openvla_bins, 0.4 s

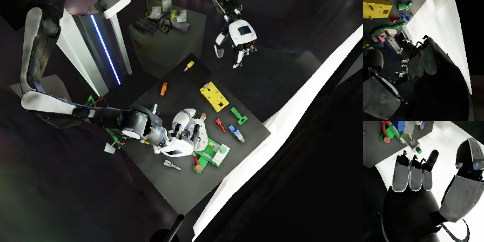R 40 -1 1008, 82 -50 29, -32 -80 -51, 39, tips 36 106 70, 39 41 76, 22 74 5, 36 74 -9, 47 74 -25. L 176 -231 1206, -55 79 26, 69 61 -39, 54, tips 43 -112 77, 42 -32 80, 28 -73 16, 41 -70 3, 56 -67 -11. Camera 1244, 0 -27 -96

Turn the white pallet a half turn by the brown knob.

133 119 137 52 100 87 98 128 128 128 128 128 128 128 128 128 128 128 128 128 128 128 128 128 128 128 128 128 161 128 128 128 128 128 128 128 128 128 128 128 128 128 128 128
